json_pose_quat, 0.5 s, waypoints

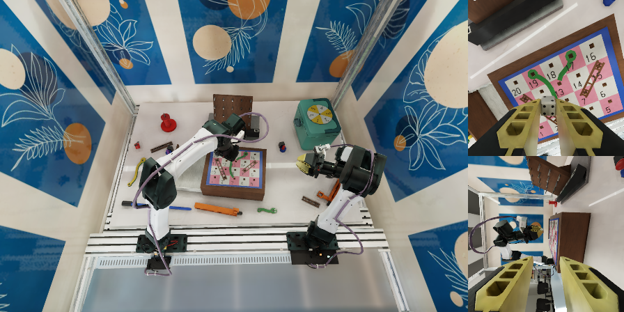R 292 -266 152, 36 93 -8, 1 -9 -100, 36. L 327 25 159, 22 -12 -97, -51 -86 -1, 19. Camera -146 7 973, 50 0 -87, -2 -100 -1
{"right": {"position": [0.292, -0.266, 0.152], "rotation": [0.665, -0.724, 0.121, -0.136], "gripper": 0.036}, "left": {"position": [0.327, 0.025, 0.159], "rotation": [0.030, 0.957, -0.260, 0.125], "gripper": 0.019}}

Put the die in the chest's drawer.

{"right": {"position": [0.288, -0.264, 0.155], "rotation": [0.670, -0.720, 0.135, -0.121], "gripper": 0.037}, "left": {"position": [0.327, 0.101, 0.176], "rotation": [0.028, 0.963, -0.239, 0.122], "gripper": 0.000}}
